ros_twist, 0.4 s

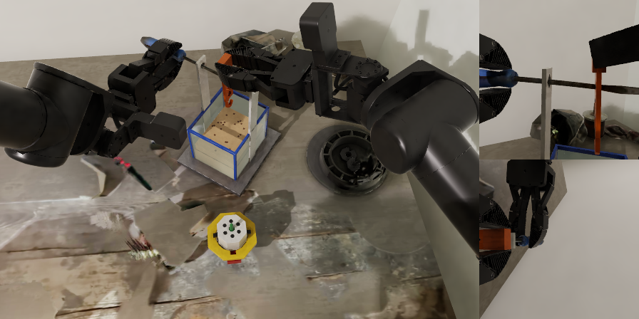R 620 153 283, 36 89 -27, 93 -38 0, 26. L 668 265 247, 94 -29 -16, -17 0 -99, 23. Camera 150 59 777, 50 8 -86, 15 -99 0

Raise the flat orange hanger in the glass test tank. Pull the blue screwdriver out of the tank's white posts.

right_twist: {linear: {x: 0.001, y: -0.001, z: 0.000}, angular: {x: 0.00, y: 0.00, z: 0.00}}
right_gripper: {position: 0.000}
left_twist: {linear: {x: 0.035, y: 0.084, z: 0.000}, angular: {x: 0.00, y: 0.00, z: 0.00}}
left_gripper: {position: 0.000}
